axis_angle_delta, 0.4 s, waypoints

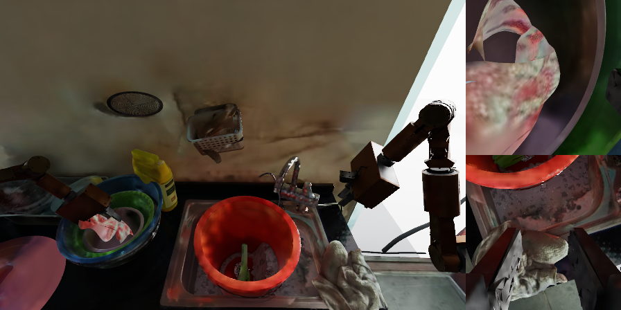R 542 -304 302, 12 31 -94, 94 -34 0, 22. L 611 427 114, 1 -58 -82, 0 -82 58, 59. Base. Camera 113 2 757, 81 0 -58, 0 -100 0

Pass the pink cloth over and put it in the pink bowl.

right position: 0.0 0.0 0.0; gripper: 2.1
left position: 0.2 2.2 6.6; rotation: 1.00 0.04 0.01 17.0; gripper: 6.0
base: 0.0 0.0 0.2
